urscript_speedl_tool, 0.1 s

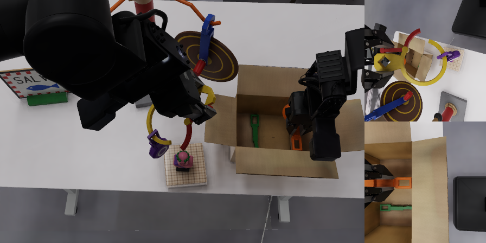R 266 754 317, 1 100 -2, -100 1 6, 15. L 32 529 272, 49 86 17, -32 0 95, 45. Camera 861, 0 91 40, 100 0 0

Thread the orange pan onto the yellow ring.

speedl(in_tool([0.027, 0.034, -0.090, -0.32, 0.12, 0.30]), a=5) # right
rq_move(255) # right
speedl(in_tool([0.000, 0.000, 0.000, 0.00, 0.00, 0.00]), a=5) # left
rq_move(255) # left
